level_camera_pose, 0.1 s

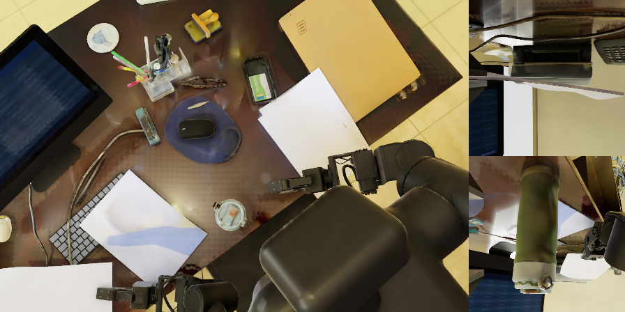R 101 891 80, -92 37 -13, -37 -93 -5, 73. L -335 984 -181, -99 -9 6, 9 -100 -1, 5. Camera 1073, 0 98 18, 100 0 0
R525723270408537487463407495073 L416746205401491506509400499005

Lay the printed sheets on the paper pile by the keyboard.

R525723270408537487463407495072 L417746205401490507510400499000
